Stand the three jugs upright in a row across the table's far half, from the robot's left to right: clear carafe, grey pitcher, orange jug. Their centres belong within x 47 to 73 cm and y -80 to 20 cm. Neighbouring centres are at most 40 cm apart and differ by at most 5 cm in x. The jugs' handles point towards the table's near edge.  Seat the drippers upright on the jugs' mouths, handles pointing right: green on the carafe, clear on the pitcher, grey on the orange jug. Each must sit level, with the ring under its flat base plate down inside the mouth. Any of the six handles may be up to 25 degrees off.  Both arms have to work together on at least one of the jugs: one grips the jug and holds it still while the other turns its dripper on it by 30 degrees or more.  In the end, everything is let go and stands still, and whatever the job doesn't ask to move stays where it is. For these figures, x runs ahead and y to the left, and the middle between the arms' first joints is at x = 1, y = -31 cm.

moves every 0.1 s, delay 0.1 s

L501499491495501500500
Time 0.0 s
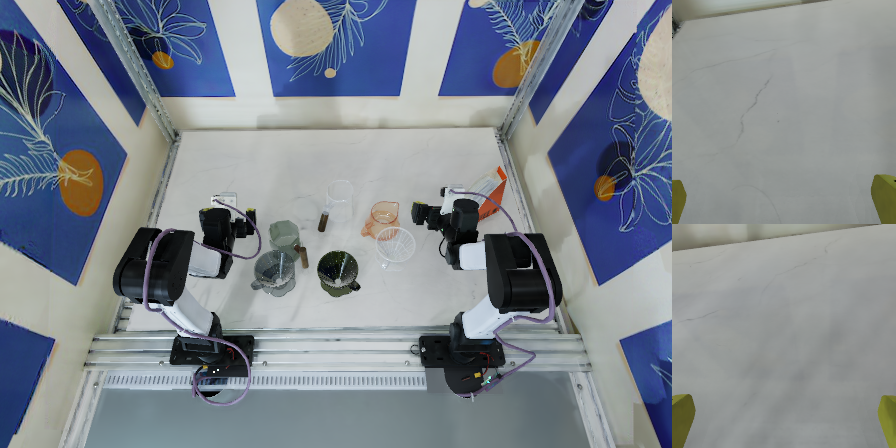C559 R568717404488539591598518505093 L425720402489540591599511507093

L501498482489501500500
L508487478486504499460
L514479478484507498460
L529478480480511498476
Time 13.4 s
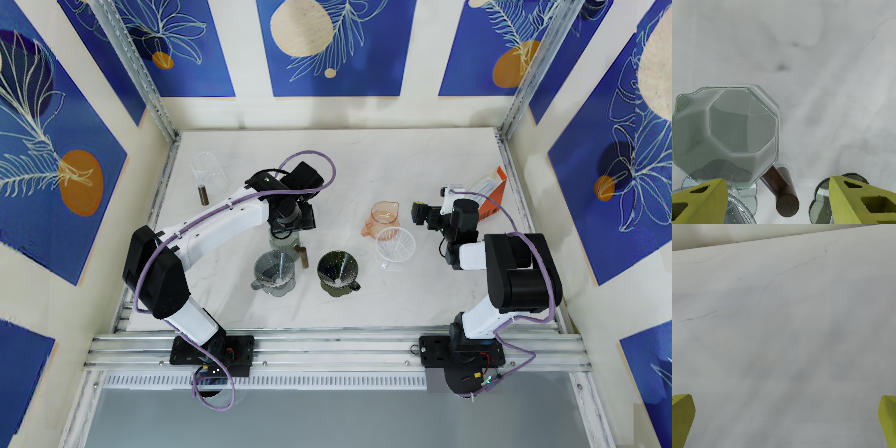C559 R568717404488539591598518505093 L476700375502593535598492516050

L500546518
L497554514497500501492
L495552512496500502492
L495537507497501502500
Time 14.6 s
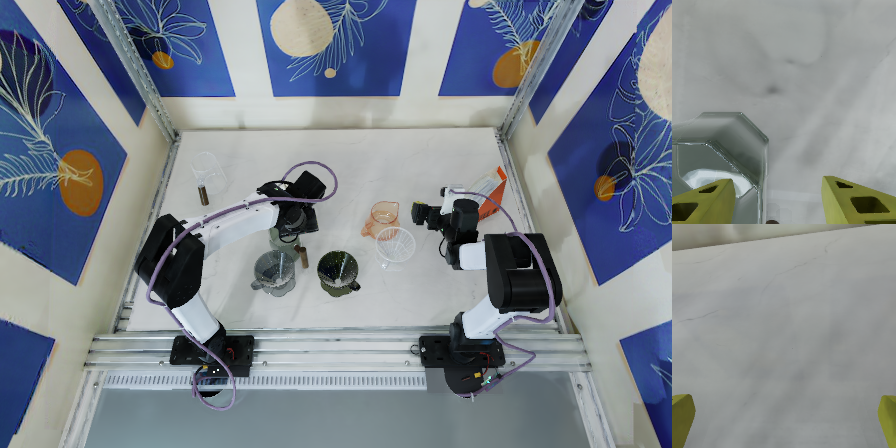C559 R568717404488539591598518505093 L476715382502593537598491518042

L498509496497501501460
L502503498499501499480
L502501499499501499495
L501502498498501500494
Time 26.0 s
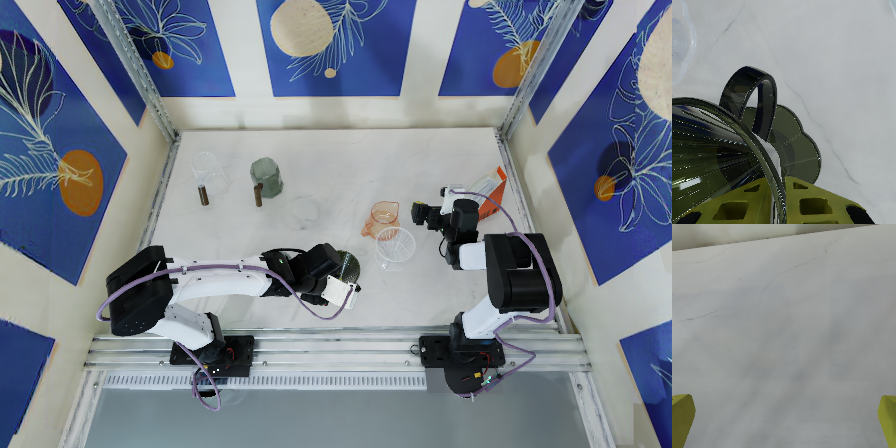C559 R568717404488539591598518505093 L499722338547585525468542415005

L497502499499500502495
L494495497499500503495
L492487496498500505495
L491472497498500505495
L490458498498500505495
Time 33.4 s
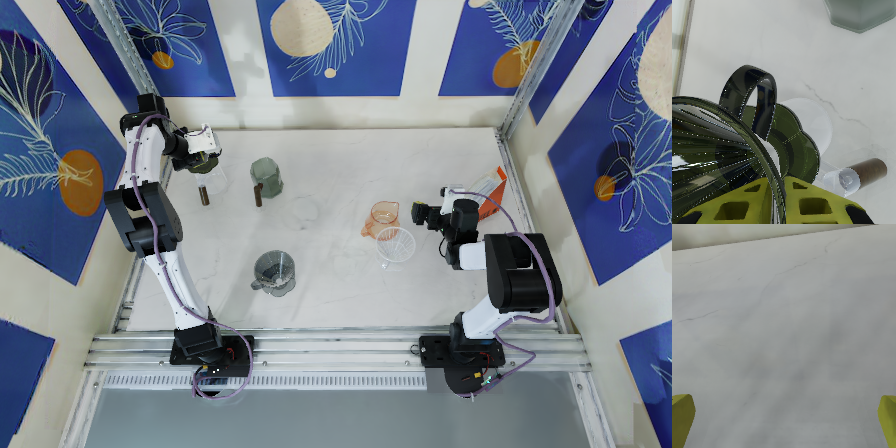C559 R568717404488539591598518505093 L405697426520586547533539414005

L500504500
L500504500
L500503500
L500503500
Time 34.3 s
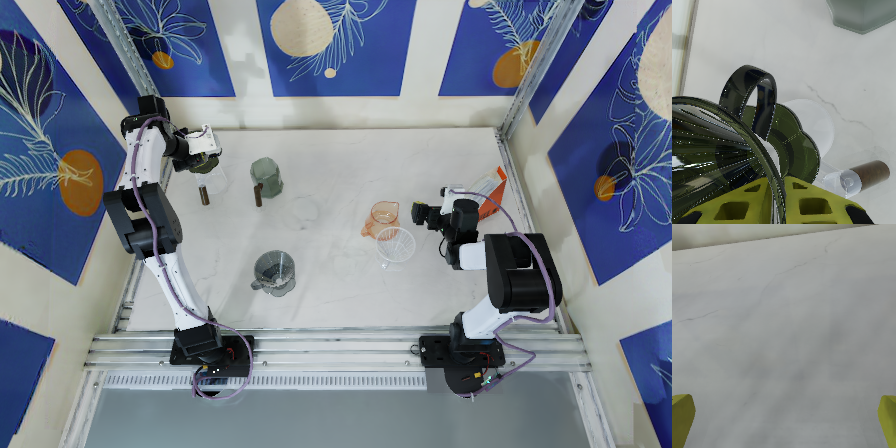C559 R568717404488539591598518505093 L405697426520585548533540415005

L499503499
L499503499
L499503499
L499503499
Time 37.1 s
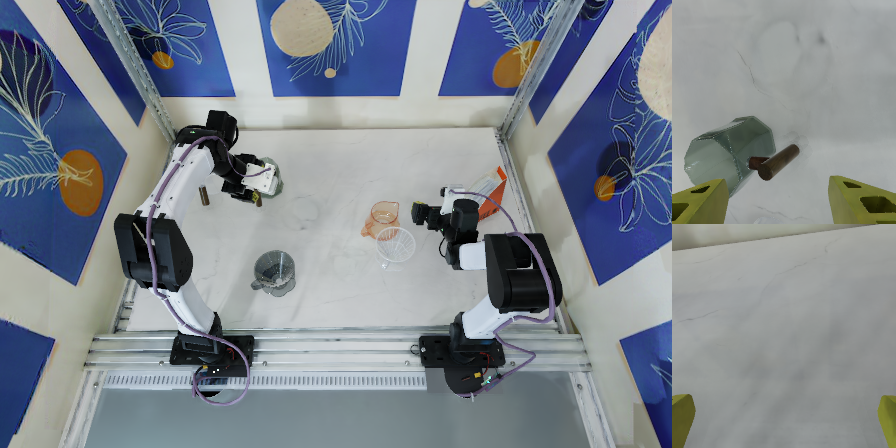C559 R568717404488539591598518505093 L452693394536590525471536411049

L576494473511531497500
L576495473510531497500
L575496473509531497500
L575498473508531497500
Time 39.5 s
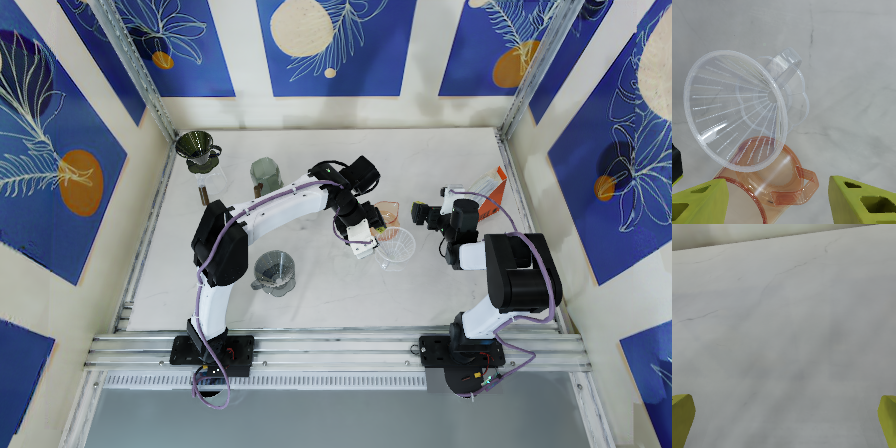C559 R568717404488539591598518505093 L519705365545589495413542473049

hold
L509509498500501498500
L518518498501502497500
L524532496501502498500
L525545493
L518547492
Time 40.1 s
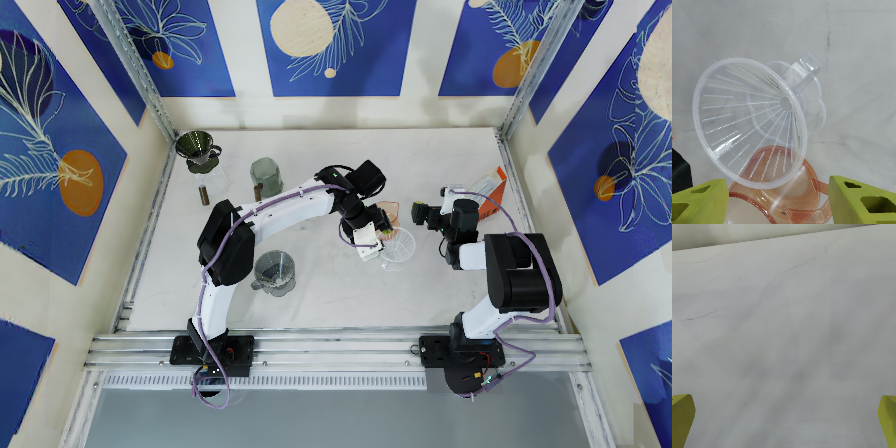C559 R568717404488539591598518505093 L525710365547588495414545476049

L513543494498498502500
L506528497499497502500
L502518499499497501500
L498511498499497502500
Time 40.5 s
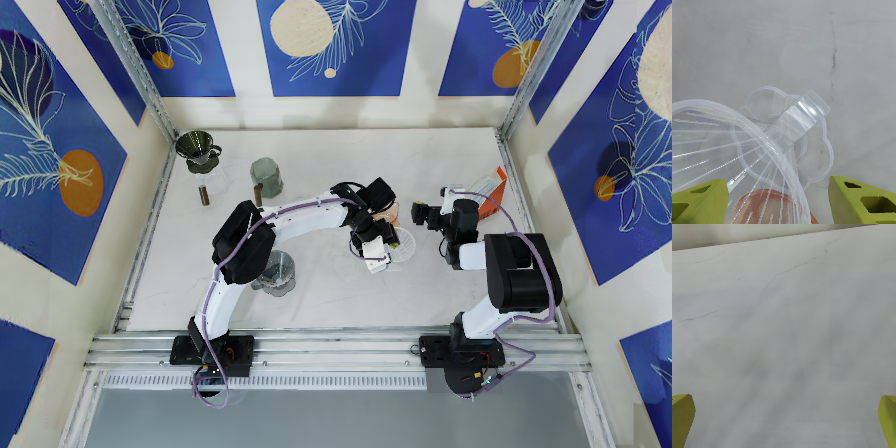C559 R568717404488539591598518505093 L529720363546588493413544477049

L496510498499497502500
L495510497499497503500
L494510497499498503500
L494510497498498503500
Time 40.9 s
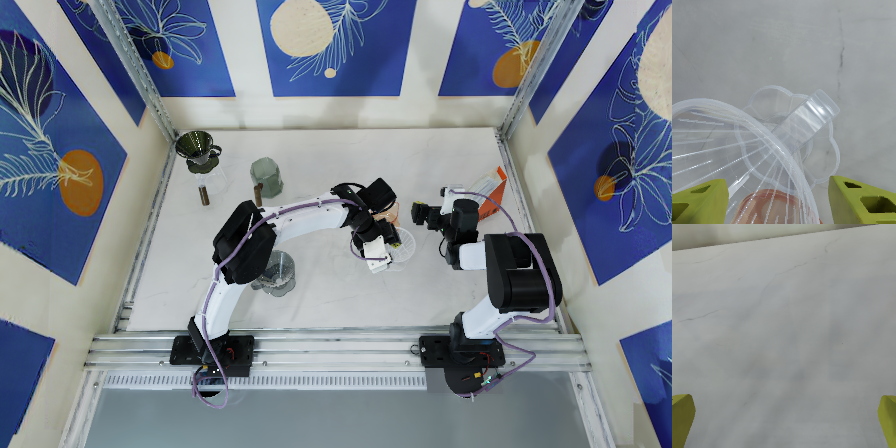C559 R568717404488539591598518505093 L530721363547588493414545477049

L494511497498498503500
L495509497499498503460
L496507498499498502460
L498503500500499501469
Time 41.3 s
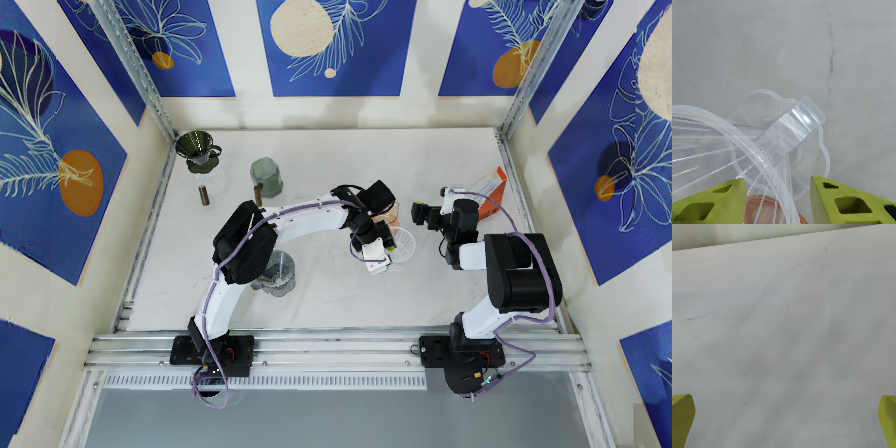C559 R568717404488539591598518505093 L529723362546589492413543475020

L499501502501499501489
L498501501501499501495
L497500500500499502495
L496492497500499502495
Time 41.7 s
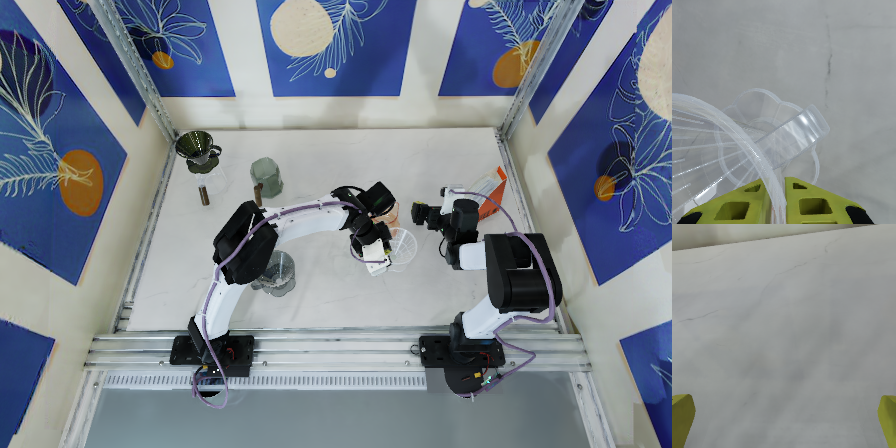C559 R568717404488539591598518505093 L529723362545589492413542475005

L495484494
L493471492500497502495
L492458491501494501495
R500504498498500500500 L475450485502487501495
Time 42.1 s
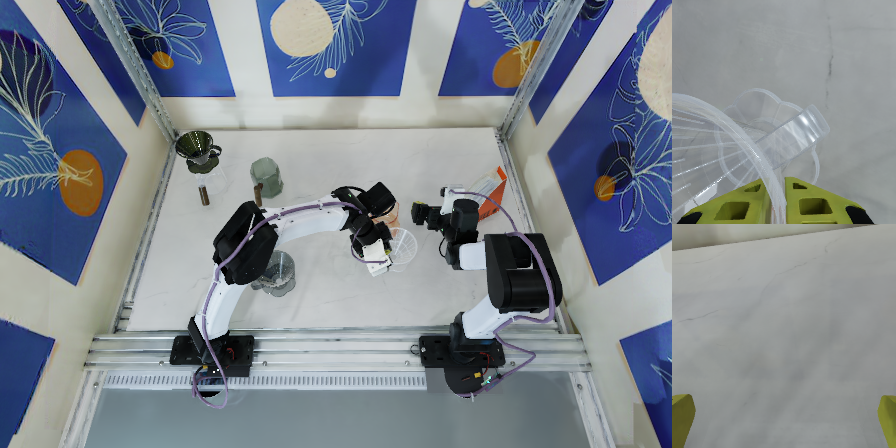C559 R568717404488539591598518505093 L529723361544589493413541473005

R501507497497500500500 L461444483503480499495
R504501490494503500500 L441441478503472498495
R506494483491505499500 L430445476503468498495
R506483478488513499460 L424451476502465500495
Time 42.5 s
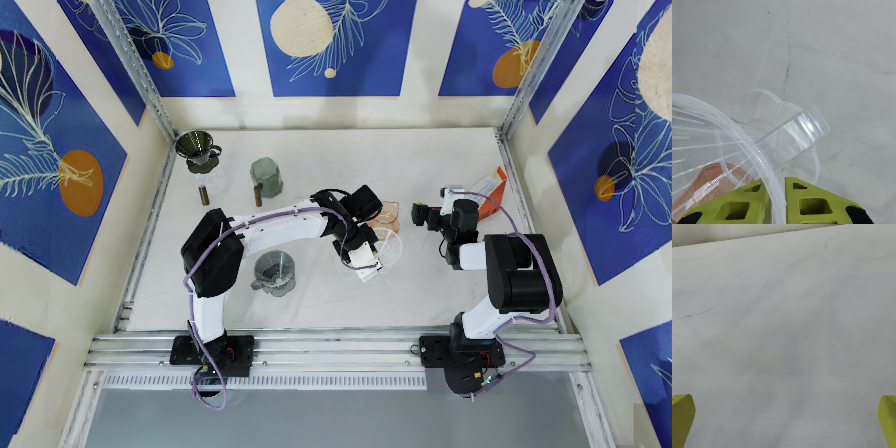C559 R568717403489541590598518504093 L515712354542591501418538457005

R507475478487522498460 L421455476501464500495
R492475475484529498476 L419457480501464501495
R483480470482535498500 L415460481500464502495
R473488464481537499500 L415460491500464502495
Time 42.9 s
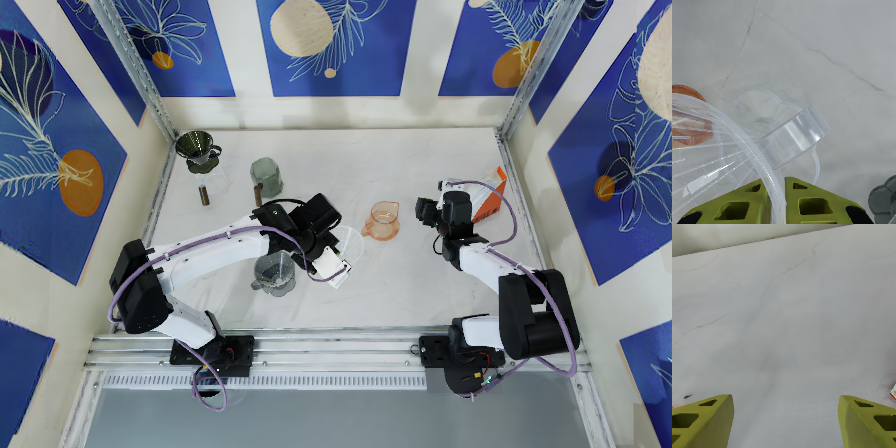C559 R563706399500547588598518491051 L493700346539590516437540433005

R472492461481538498500 L414461499499464502495
R476498461481537497500 L417463516500463502495
R478504462480536496500 L422462526500464501495
R482507460480536495500 L434458543503465500495
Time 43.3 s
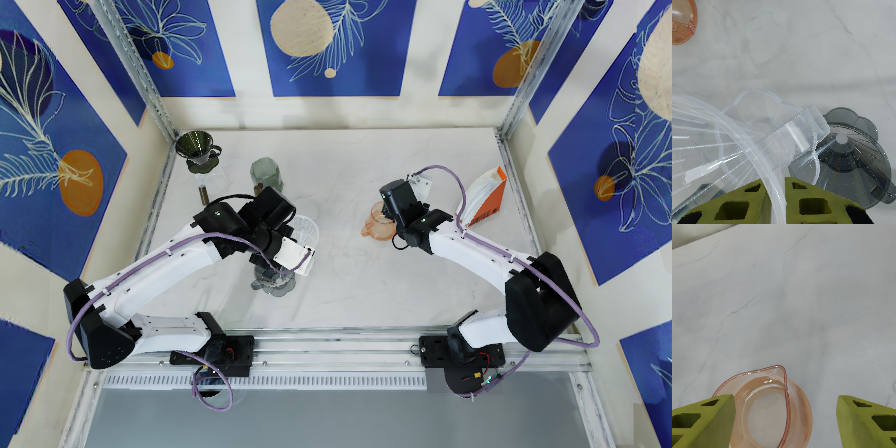C559 R542699392515561577592520466051 L469690348530591528465538414005

R482506459481535494500 L444455555505466498495
R479506458482534493500 L455461565505467499495
R477506458482534492500 L462470572503466500495
R479510463483531492500 L469476574503467501495
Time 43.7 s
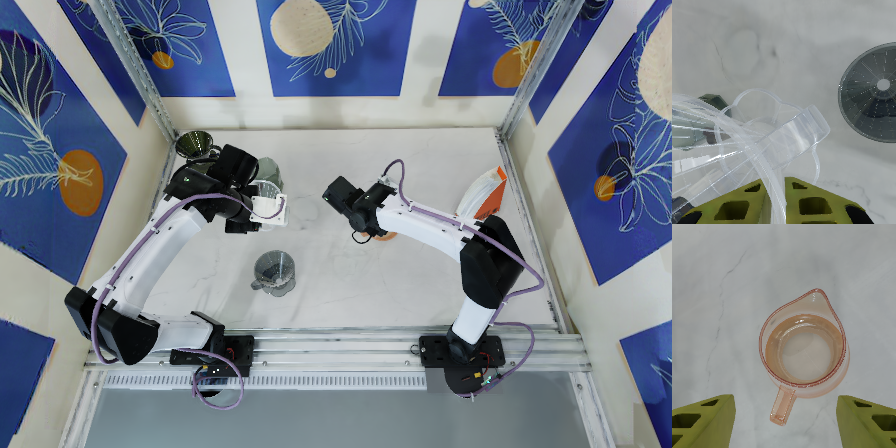C559 R525701386530575559578516440051 L454680368518591539500539408005

R482515465483528493500 L472479576504466501495
R493519470485523493500 L475483576504466501495
R499520476486518492500 L476488577505465501495
R509514481490511491500 L479497574505466501495
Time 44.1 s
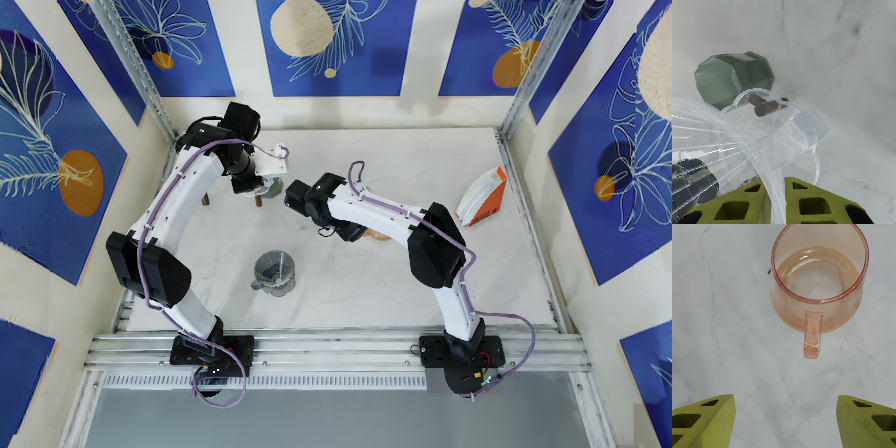C559 R511706381538582542561511422051 L450679395504591541529539412005

R514506486493506490500 L480505570505467501495
R517501487494503490500 L483514554505471501495
R517499488495502490500 L484520542506474500495
R516499488495501490500 L486520522504480501495
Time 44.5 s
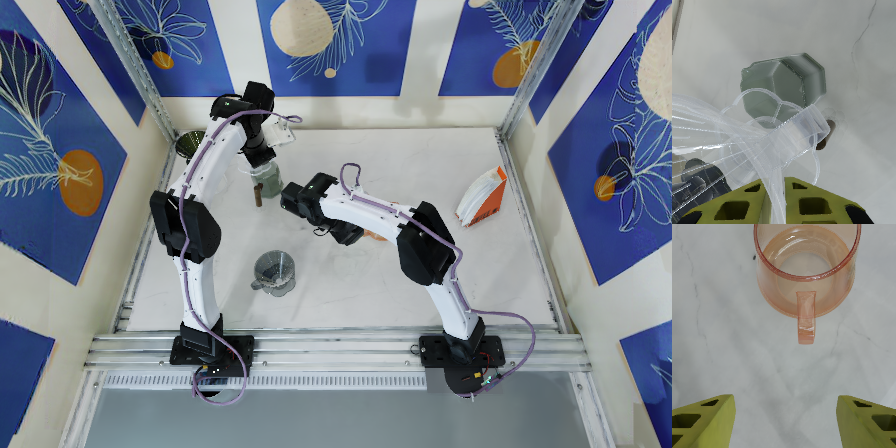C559 R510709380540584537556509418051 L450687417491591540552539424005

R516500489495501489500 L489515517505485501495
R516500489495500489500 L490505512506490501495
R516500489495500489500 L491500509505494501495
R515500489495500490500 L492494509506496502495
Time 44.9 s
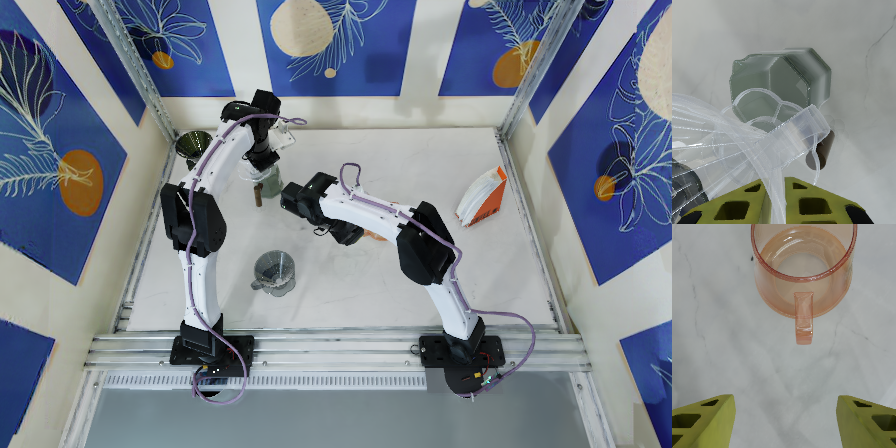C559 R511709380541584536556508417051 L449695419486592537561538431005

R513499491496500491500 L492491509506497502495
R511498494497500493500 L492491508505498502495
R509497496498500495500 L492491508505498502495
R506498498499500497500 L493492506504498501495
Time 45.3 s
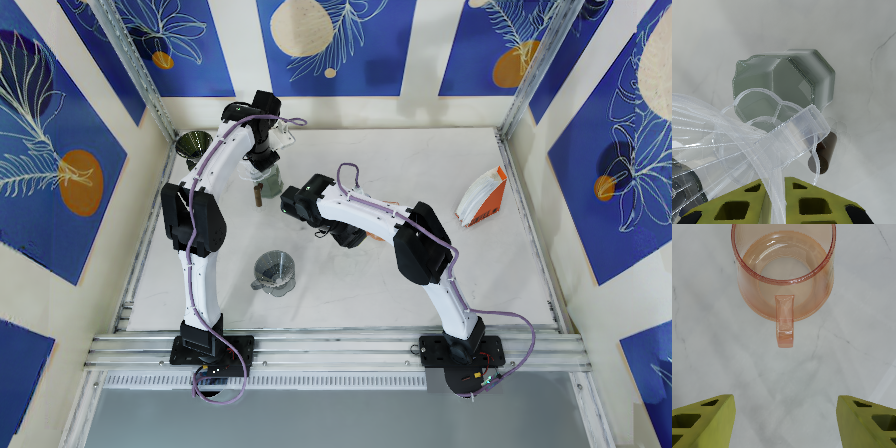C559 R513709377546582533556502417051 L449695420485591539562539432005

R504498500 L494492505503498501495
R502499501 L495493503
R501499502 L497494502
R500499502 L499494502
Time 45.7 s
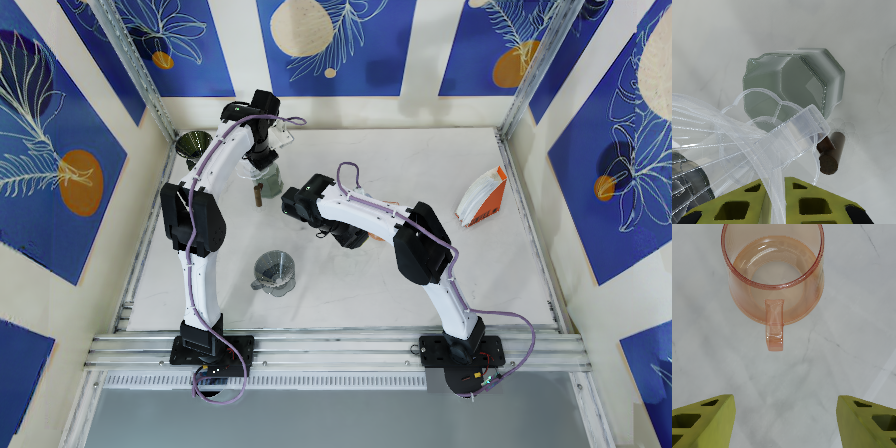C559 R514709377548582532556500417051 L448694421483590540563541434005

L500495502
L501495501
L501498500
hold
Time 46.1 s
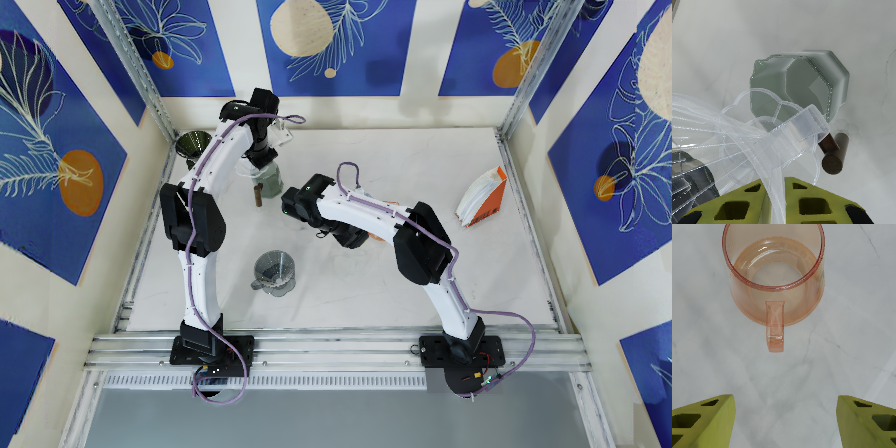C559 R514709377548582532556500417051 L447693422483590541563542435005

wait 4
R498507506501499501500 L504501500499498500495
R497514512502499502500 L508501502499496500495
R498522515502498503500 L514503505499495499495
R501530517502498502500 L518508506498495500495
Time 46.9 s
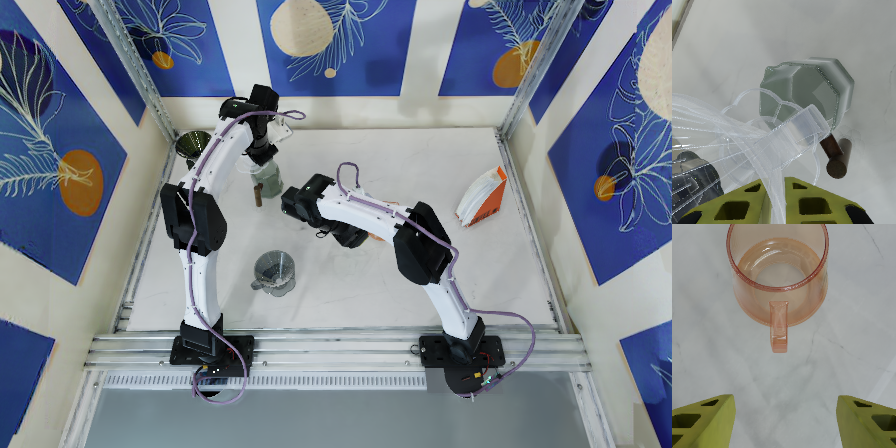C559 R513709378547582533556502417051 L448691424483589544566543438005

R507536518 L519512503497497500495
R509537520501498502500 L519512502497498500496
R511537518 L513513498497499501495
R512535516501498502500 L508512497
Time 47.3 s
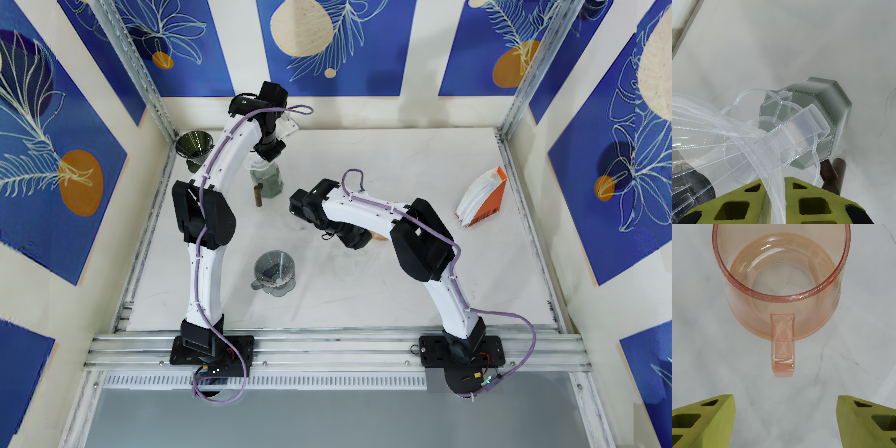C559 R518719381548581533556500417051 L453692428483588544569542441005

R507524512501498502500 L505513495497501502495
R503514508501498502500 L505515494497501502495
R499508506 L505517494497502502495
R500507503 L506515495497502502495
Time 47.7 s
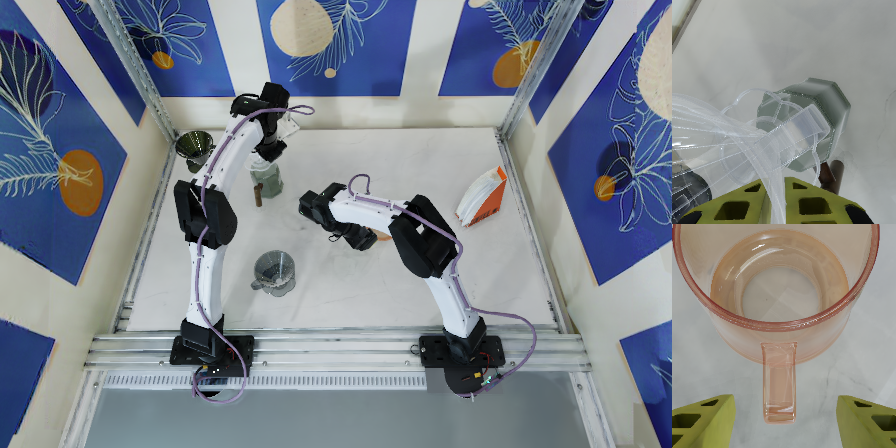C559 R521725384548581532555500417051 L453694428482589543570542442005

R501506502 L507508498
R501505502 L508504500501502500495
R501505502 L508508501
R501505502 L508513501
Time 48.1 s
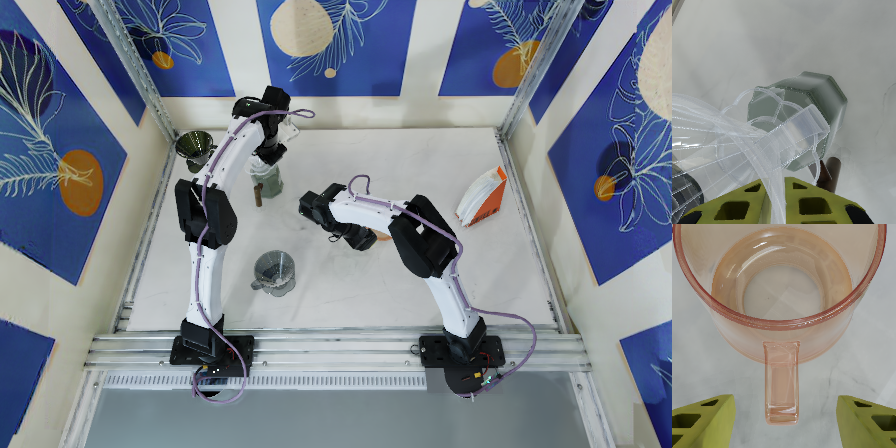C559 R521725384548582532556500417051 L452696427482589541569541441005

R501503502500499500460 L507516499
R500501502501500501460 L507514498
R499499502501500501468 L507508498
R499499501501500501486 L507503498
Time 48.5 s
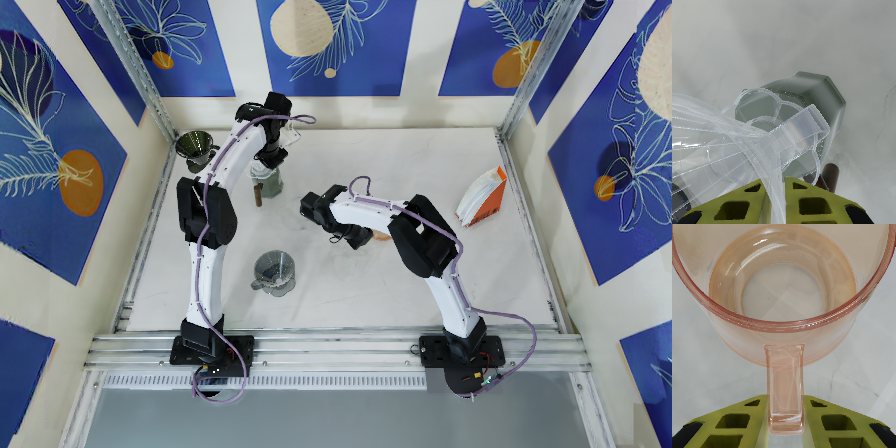C559 R521727384548581533557500417014 L452700428481590540569541441005

R500499500500500500487 L507503494
R501499499499500500487 L506502493
R502489498499500499490 L506502493
R503480497498499498490 L506502492
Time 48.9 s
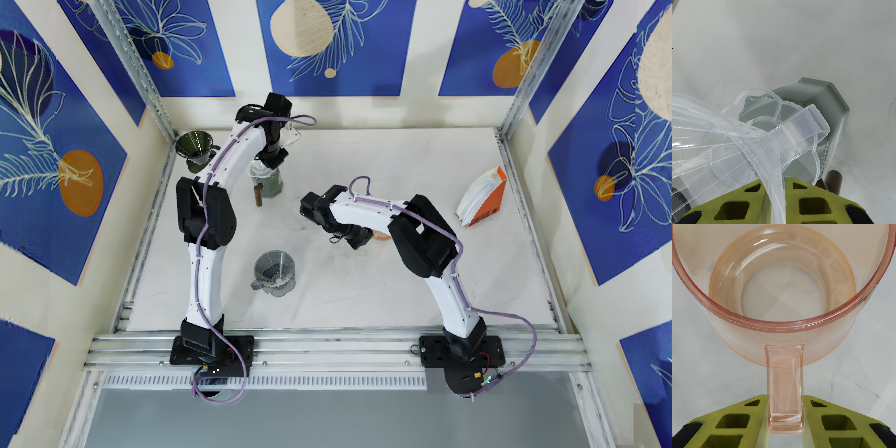C559 R521727384548581533557500418014 L452701428482589542569542442005

R498468502499494499490 L506502492
R494457506499490500490 L506502492
R484457516500480501490 L506502493
R477460522501471502490 L506502493497502500495
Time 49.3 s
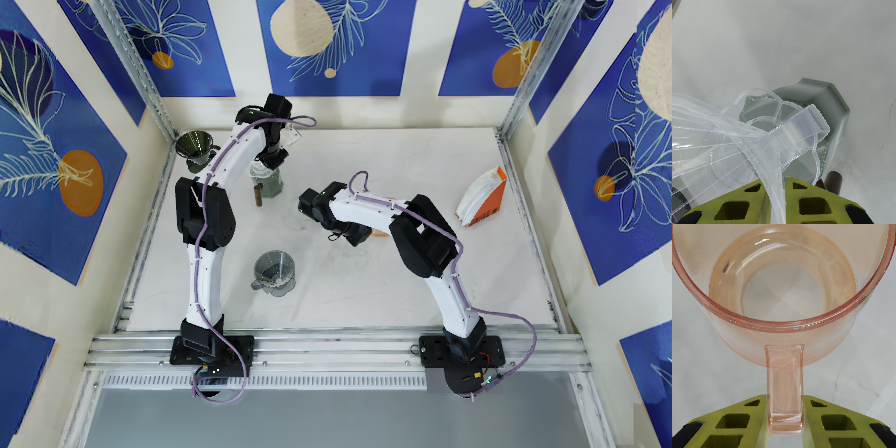C559 R519723386546582535562499421014 L453701428482588543569543442005

R471465529502462501490 L504502494497501500495
R463469538503457503490 L502502495
R459472544504454504490 L501502495
R457474547504452506490 L500501496
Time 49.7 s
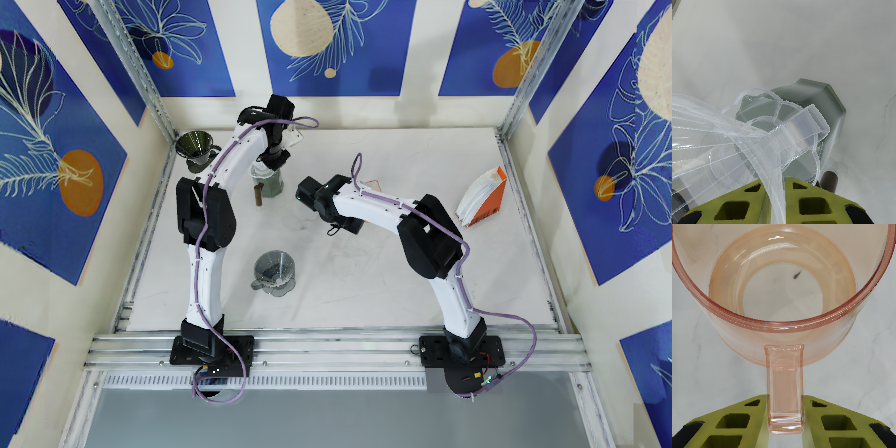C559 R513719393533583546585495447014 L454701428482588543569543441005

R458477549505453507490 L500501497
R457479551506454508490 L500501497
R465489543507461508490 L500500497
R470499535507468508490 L500500497
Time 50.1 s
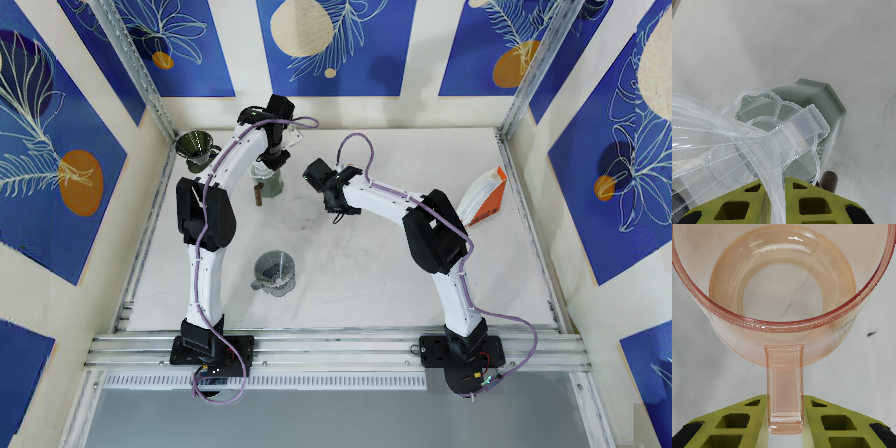C559 R506719406512584552599495485014 L454701428482588543569543441005

R477508523506479507490 L500501498
R481512514504487507490
R481509511504492507490
R482507510504495508490
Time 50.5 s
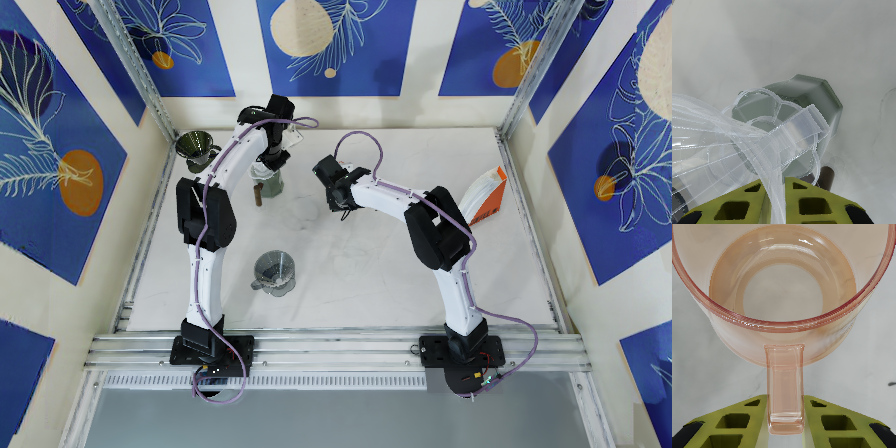C559 R505723411502584554600495504014 L454701427482589542568542441005

R482505510504497508490 L500501502
R483505510503498507490 L500501502
R484504510503498507490 L500501502
R485505508502498506490 L500501502
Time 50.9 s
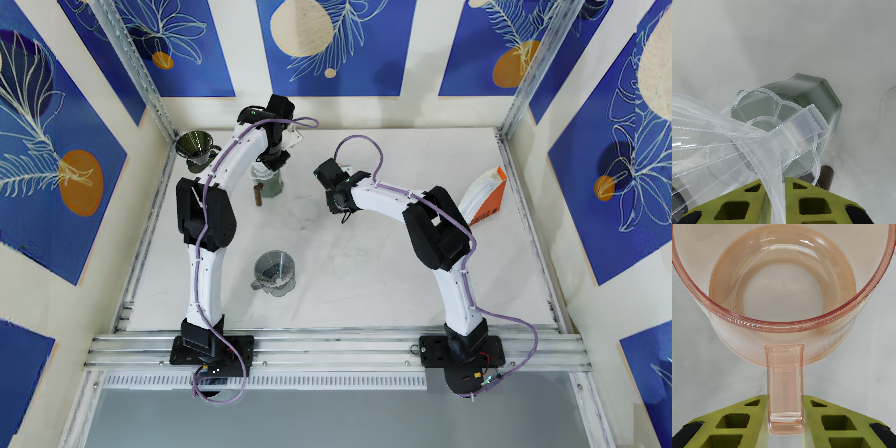C559 R505725411500584555600496506014 L454701426482589542568542440005

R486505507502498506490 L500501502
R486504507502498506490 L500501502
R487504506501498506490 L500501502
R487504505501498506490 L500501502
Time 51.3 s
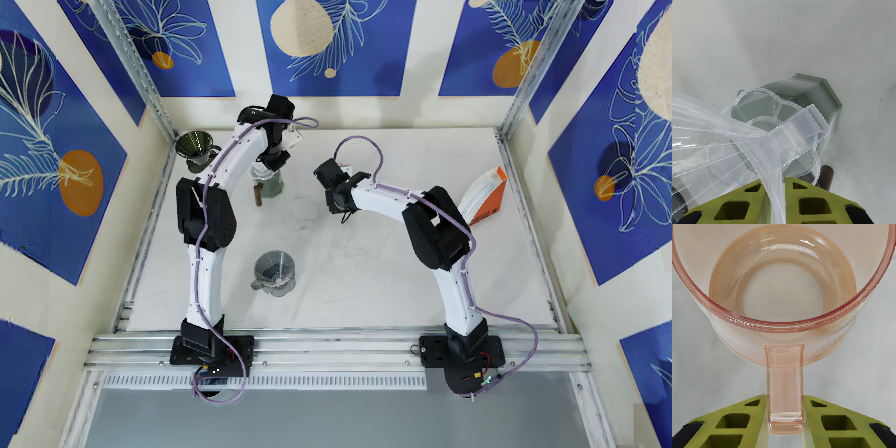C559 R504726411499583555600496507014 L454701426482589542568542440005

R487504505501499505490 L500501502
R488503504501499505490 L500501502
R491502503500499504490
R493501501
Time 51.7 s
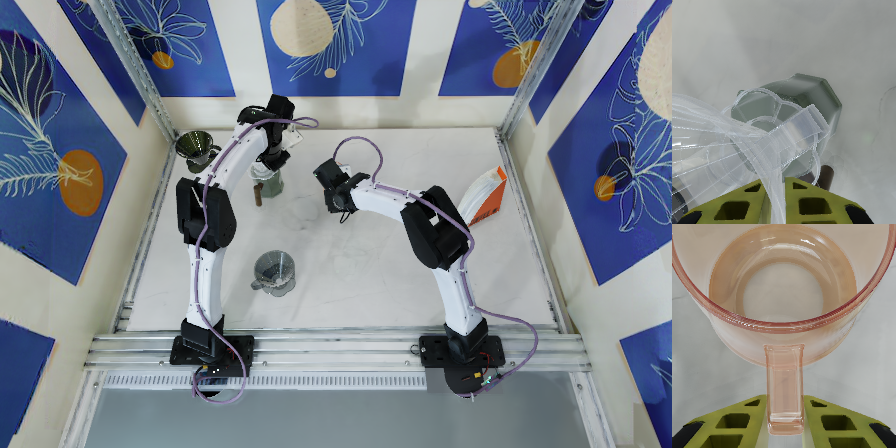C559 R502726413497582557600499507014 L454701426482589542568542440005

R496501500
R498500499
R498500499
hold
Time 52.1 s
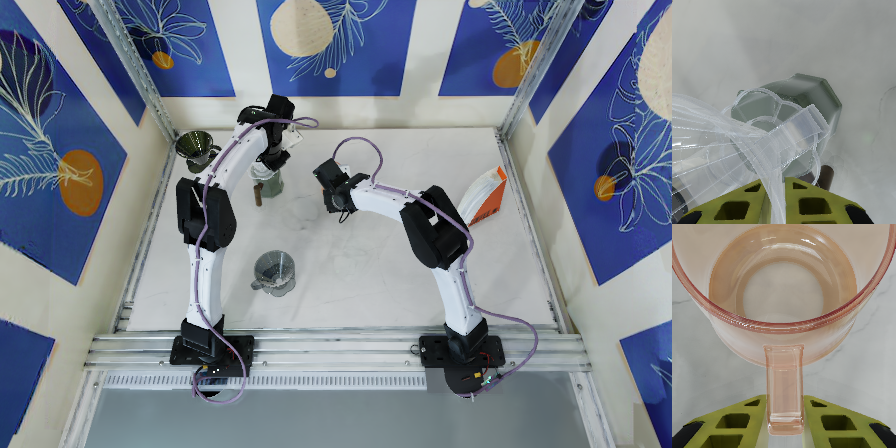C559 R501727413495582557600501508014 L454701426482589542568542440005

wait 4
R501500498
R501500498
R501500498
R501500498
R502500499
R502500499
R502500499
hold
hold
R501499498500500499540 L500500500500500500538
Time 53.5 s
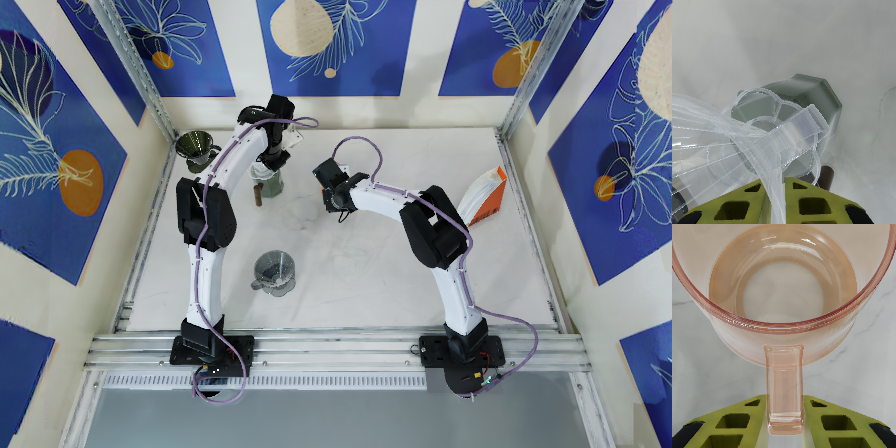C559 R501727413494582557600501508014 L454701426482589542568542440005

R501498498500500499540 L500500500500501500538
R502498500500500499540 L500499500500500500525
R501496502501501500520 L500496500
R501496503502501500514 L499496498
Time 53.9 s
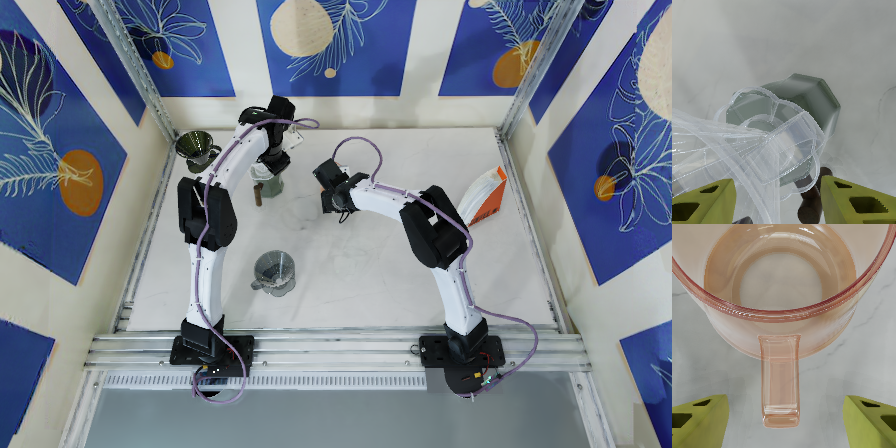C559 R501727412495584555600500508062 L454702426482589541568542440041

R500496503502501500505 L498496497500500501500
R502489498 L499489492499500501500
R504483493501501499500 L500481487497500502500
R504469488503501500500 L504467483
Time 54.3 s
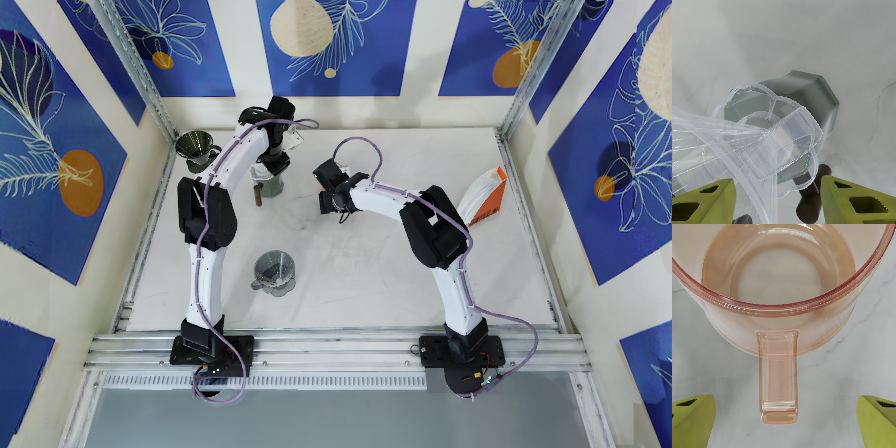C559 R502728412496584554600500508071 L454702425481590539568541439041

R503455485505501501500 L508456482498501500500
R498444489515502505500 L515460479497504496508
R496442495523502507500 L518466477496508493508
R499457497531504507500 L517486465490516487500
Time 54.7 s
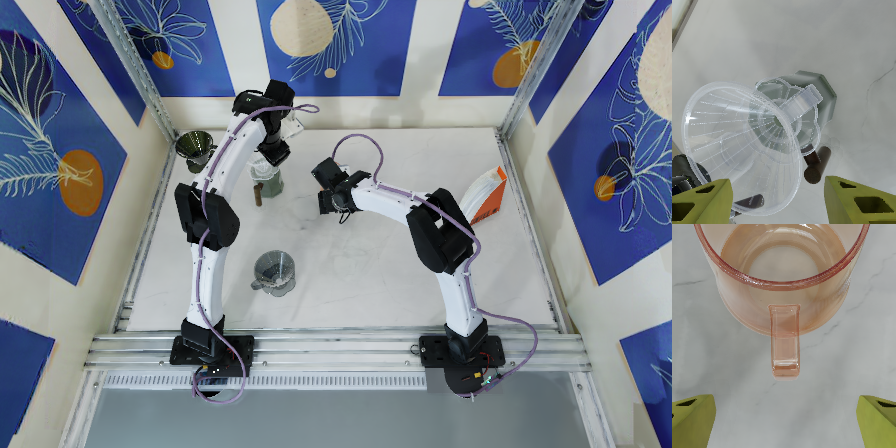C559 R501720407494583555600501509071 L456687423484589542568541439047

R499470502537505508500 L517499456487523481500
R500478502539505509500 L512503440484529477500
R499475503542505511500 L508495436486531472500
R498467505543504512478 L505490439489531470500
